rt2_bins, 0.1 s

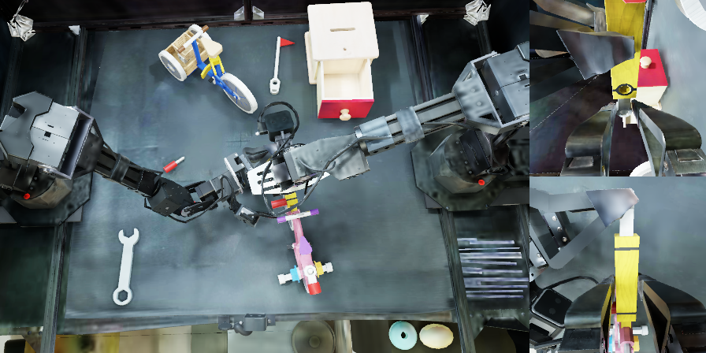R -49 -73 113, 20 3 -98, 21 -98 1, 21. L 25 -54 109, 45 -89 2, 3 -1 -100, 16. Camera -290 -27 914, 30 0 -95, -3 -100 -1

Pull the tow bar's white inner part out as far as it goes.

0 128 128 128 128 128 128 255 131 128 128 128 128 128 255
